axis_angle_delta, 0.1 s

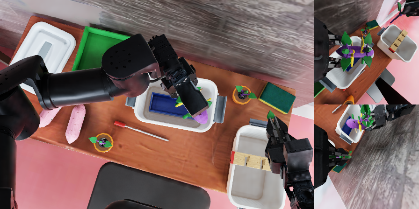R 364 -233 272, 80 28 -53, 43 -88 19, 6. L 410 8 206, -3 -28 -96, -72 67 -18, 42. Camera 203 27 1049, 17 5 -99, 27 -96 0

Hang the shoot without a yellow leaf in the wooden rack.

right position: -1.3 -2.8 -0.8; rotation: 0.28 0.20 -0.94 13.9; gripper: 0.0
left position: 0.0 0.0 0.0; rotation: 0.74 -0.33 0.59 0.1; gripper: 0.0
